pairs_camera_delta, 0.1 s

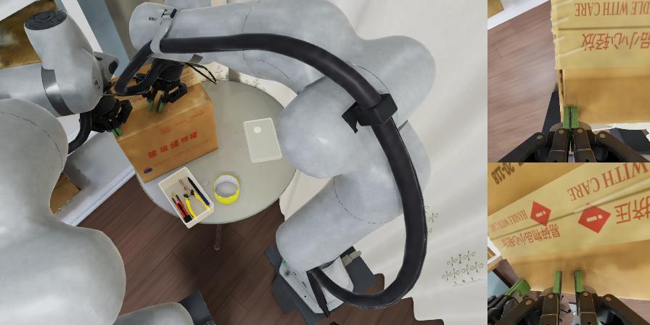R -242 -154 875, -42 62 66, 89 13 44, 19. L -335 -83 844, 0 47 88, 88 -42 23, 4. Camera 988, 0 -47 -88

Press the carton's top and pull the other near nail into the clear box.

R: position x=+0 y=+14 z=+26 rotation rx=+0.6 ry=+0.9 rz=+0.0 grip=-1 | L: position x=+2 y=-6 z=-21 rotation rx=-0.2 ry=+0.6 rz=-0.2 grip=-4
